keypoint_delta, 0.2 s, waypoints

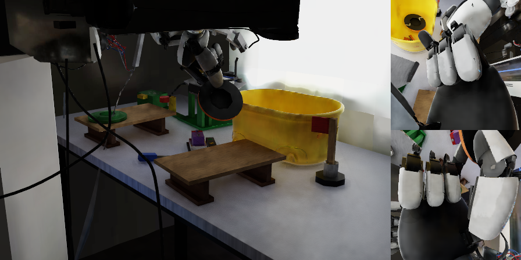R 48 242 1120, 17 94 -30, 30 -35 -89, 10, tips 34 92 72, 35 56 76, 22 77 10, 38 76 -3, 52 74 -17. L 7 121 1287, 88 43 17, -6 47 -88, 42, tips 32 -102 75, 33 -34 78, 21 -71 12, 36 -70 -1, 51 -70 -13. Camera 438, 0 30 95, 100 0 0

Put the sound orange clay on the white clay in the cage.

R518474501485505530478519545t500500500i500500500r500500500 L500500499500503495500497507t500500500i500500500
